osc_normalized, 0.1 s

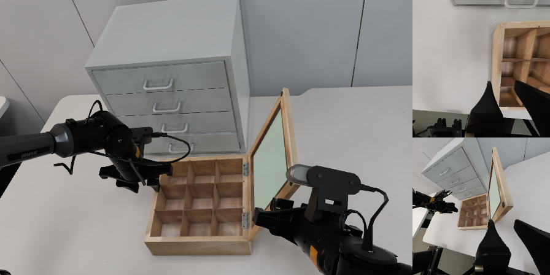R 170 -196 257, 71 35 -61, 8 -90 -43, 44. L 285 127 130, 9 2 -100, 8 -100 -1, 44. Camera -123 -197 779, 63 23 -74, 14 -97 -18

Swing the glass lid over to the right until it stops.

[-0.010, -0.005, 0.009, 0.004, -0.012, 0.000, 0.09, 0.003, 0.002, -0.002, 0.000, 0.000, 0.000, 0.11]
